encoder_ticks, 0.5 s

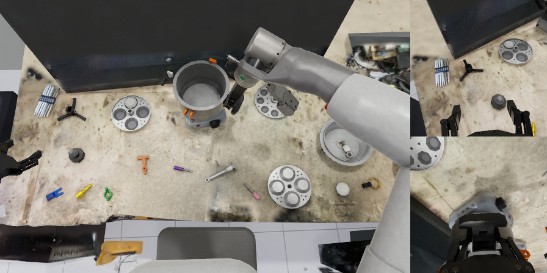R joints 116 18 -127 -72 -95 -50 -39, 516 -67 130, 10 21 -97, -91 42 0, 30. L joints 25 43 -58 -119 -15 58 -69, 362 444 170, 76 -28 -58, -35 -94 -2, 72. Camera 146 0 849, 34 0 -94, 0 -100 0
3371,2254,598,1233,969,1481,1600,30,2331,2533,1389,697,1881,2712,1267,72

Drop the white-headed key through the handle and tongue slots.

3371,2251,596,1235,965,1487,1594,45,2331,2533,1389,697,1881,2712,1267,72
